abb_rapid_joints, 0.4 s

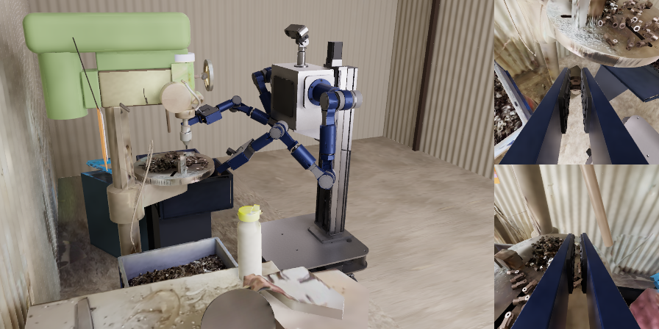R joints -104 123 91 -138 7 56 -40, 579 -200 156, 94 14 -29, 15 -99 1, 5. L joints -91 -84 125 -136 -9 81 -5, 514 172 48, 59 -53 -61, -61 -78 9, 9. Torso joints 507. Base. Camera 1039 1834 702, -34 -88 -34, -93 36 0
T_ROB_R: MoveAbsJ [-103.9,122.5,90.6,-138.3,7.0,55.8,-39.7], vmax, fine, tool0;
T_ROB_R: g_MoveTo 4.7;
T_ROB_L: MoveAbsJ [-90.7,-84.1,124.8,-136.4,-9.1,80.8,-5.1], vmax, fine, tool0;
T_ROB_L: g_MoveTo 9.3;
Set_torso [507.0];
Set_base [0.0,0.0,0.0];

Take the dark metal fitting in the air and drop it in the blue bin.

T_ROB_R: MoveAbsJ [-102.9,122.9,92.3,-137.8,7.0,55.8,-39.5], vmax, fine, tool0;
T_ROB_R: g_MoveTo 4.2;
T_ROB_L: MoveAbsJ [-91.7,-84.8,125.2,-136.5,-6.6,83.4,-7.1], vmax, fine, tool0;
T_ROB_L: g_MoveTo 0.0;
Set_base [-0.1,0.0,0.0];
